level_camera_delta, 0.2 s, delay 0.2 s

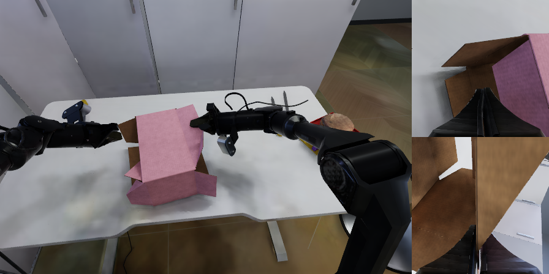R -33 450 438, -94 29 20, -31 -95 -10, 3. L -266 476 415, 39 71 59, 87 -49 2, 0. Camera 607, 0 76 65, 100 0 0

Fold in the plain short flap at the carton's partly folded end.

R500500500500500500497 L471507559510510517500
